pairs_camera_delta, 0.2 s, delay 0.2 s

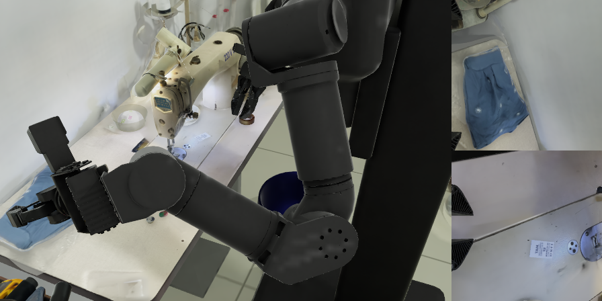R 38 -116 1407, -36 91 20, -73 -41 55, 26. L -325 86 832, -58 8 81, 73 -40 56, 108. Camera 794, 0 -80 -60

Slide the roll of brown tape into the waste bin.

R: position x=-6 y=+22 z=+8 rotation rx=-0.1 ry=-0.4 rz=+0.9 grip=-1
